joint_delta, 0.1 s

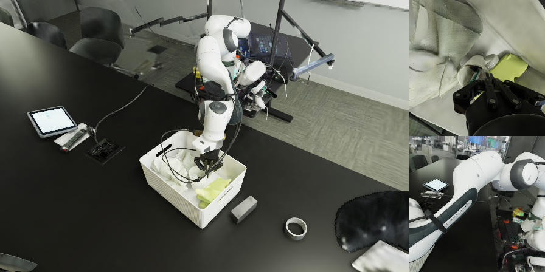R joints 15 72 28 -51 -40 125 10, 730 393 103, 20 -1 -98, -54 83 -12, 6. Camera 1337 848 1061, -57 -44 -69, -61 79 0

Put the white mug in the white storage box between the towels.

R496500502495504504498497
